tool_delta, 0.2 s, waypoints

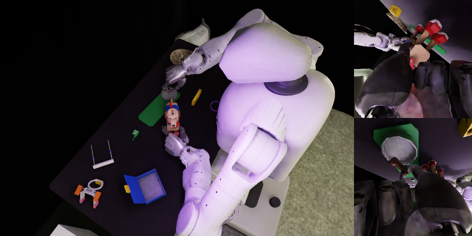R -40 976 746, -27 95 -14, 96 27 -3, 5, tips -40 -88 193, -41 -99 194, -26 -77 96, -5 -81 91, 14 -87 80. L -15 973 510, -4 49 87, -100 0 -5, 55, tips -48 64 200, -49 131 199, -22 72 103, -2 75 100, 16 82 87. Camera 1045, 0 86 51, 100 0 0

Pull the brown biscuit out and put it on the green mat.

R503506522499496500495t500501501i500500500m500500500 L500500500499501499485t500500500i500499500
